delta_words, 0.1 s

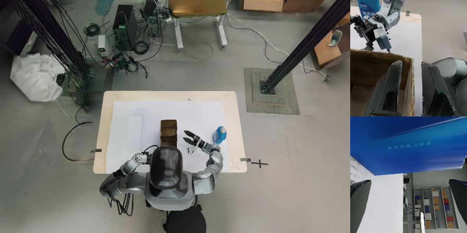R 80 1105 308, -84 12 53, 1 -97 23, 81. L -16 993 135, 91 41 3, 4 -2 -100, 21. Camera 1191, 1 93 37, 100 -2 0

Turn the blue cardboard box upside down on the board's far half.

R right 0 open 1 L left 20 up 26 away 18 tipaway 1 tipright 2 open 1
